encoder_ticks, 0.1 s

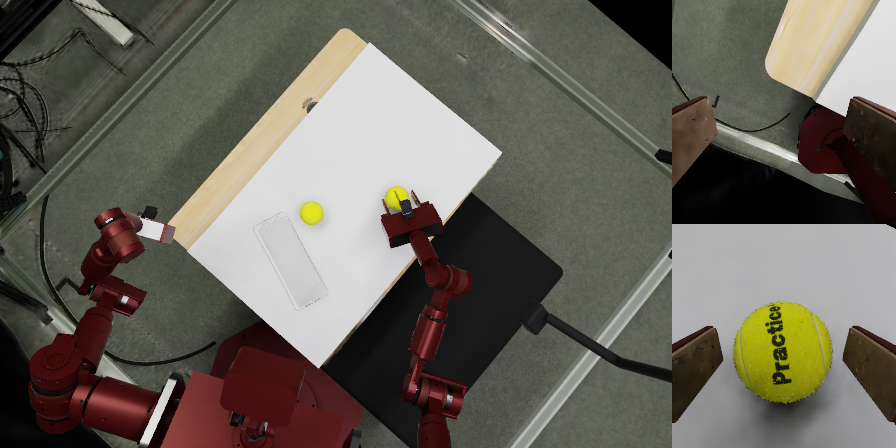R joints 156 -95 -85 -63 24 60 -42, 605 -158 55, 63 42 -65, 55 -83 0, 74. L joints 21 76 -68 -111 -38 139 -42, 336 422 135, 1 0 -100, 4 -100 0, 74. Camera 334 -60 1535, 11 3 -99, 29 -96 0
3818,967,1082,1332,2322,2729,1573,74,2288,2917,1275,789,1614,3629,1570,74

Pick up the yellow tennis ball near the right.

3820,969,1080,1345,2327,2719,1564,74,2292,2916,1274,785,1615,3629,1569,74
